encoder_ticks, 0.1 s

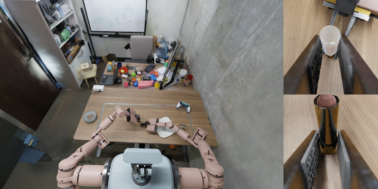R joints -44 76 20 -53 110 35 -75, 523 -13 20, 22 80 -56, 96 -27 0, 17. L joints -129 -98 133 -78 -43 79 33, 523 12 118, 9 -61 -79, -99 -13 -1, 16. Camera -81 18 1271, 64 -1 -77, 2 -100 3
1552,2909,2272,1441,3299,2449,1190,17,578,938,3567,1158,1555,2947,2421,16

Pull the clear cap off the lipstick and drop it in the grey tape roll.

1552,2909,2272,1441,3299,2449,1190,34,584,979,3553,1106,1535,2975,2418,0
